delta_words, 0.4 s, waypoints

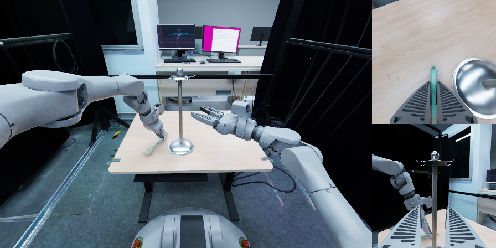R 55 313 580, -79 0 62, 62 0 79, 59. L -135 546 697, 21 91 35, 86 0 -50, 13. Base. Camera 568, 0 54 84, 100 0 0

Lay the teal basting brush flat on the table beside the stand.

R right 0 tipaway 0 open 1 L left 2 down 2 tipaway 0 open 18 B500500501
